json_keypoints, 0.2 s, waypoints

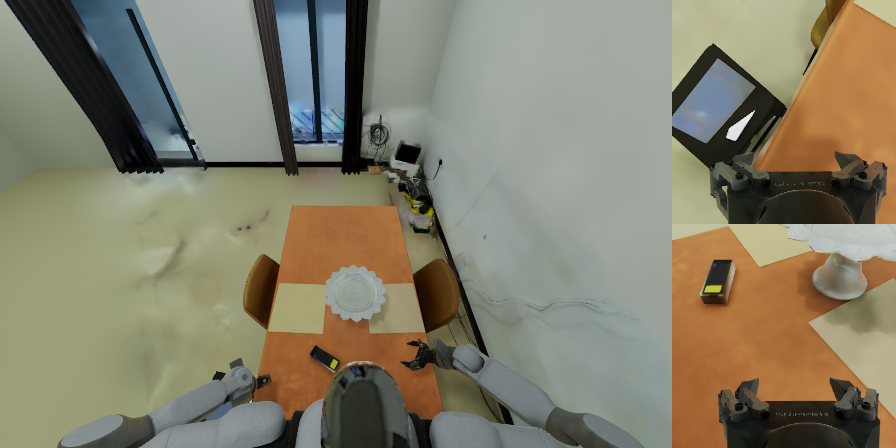R 320 -242 112, 32 55 -77, 87 -50 0, 84. L 187 382 70, 17 5 -98, 49 -87 4, 97. Camera -54 36 1300, 70 2 -72, 2 -100 -1
{"right": {"points": [281.6, -308.5, 203.8, 275.0, -216.1, 111.5, 365.1, -267.7, 111.9]}, "left": {"points": [167.0, 376.9, 187.9, 216.3, 331.6, 72.4, 158.4, 433.3, 67.2]}}

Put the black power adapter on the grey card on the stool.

{"right": {"points": [281.5, -308.3, 203.8, 274.8, -215.9, 111.5, 365.0, -267.4, 111.7]}, "left": {"points": [186.6, 343.5, 190.4, 237.5, 298.3, 75.2, 173.6, 397.9, 68.8]}}
